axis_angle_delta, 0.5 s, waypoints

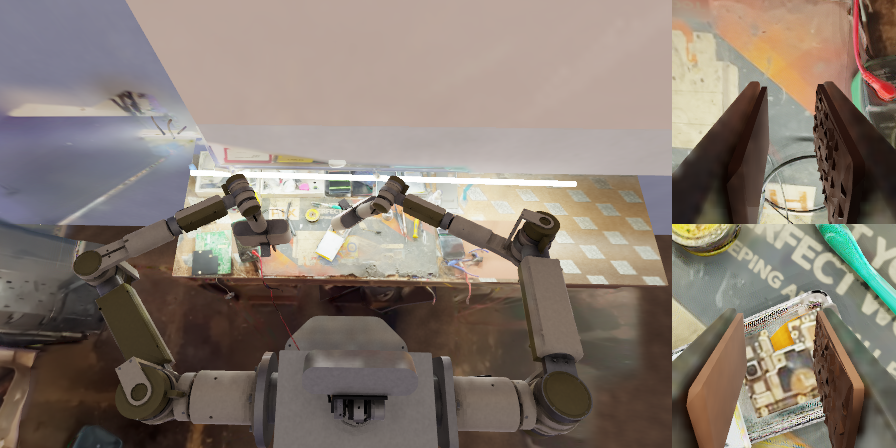R 548 34 57, 23 38 -89, 62 -77 -17, 27. L 414 248 143, 0 0 -100, -8 100 0, 17. Camera 39 23 1314, 36 2 -93, 2 -100 -1

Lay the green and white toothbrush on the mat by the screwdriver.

right position: 1.7 -3.0 1.3; rotation: 0.04 -0.63 0.77 32.9; gripper: 2.5
left position: 0.0 0.0 0.0; rotation: 0.14 -0.76 0.63 0.1; gripper: 1.7
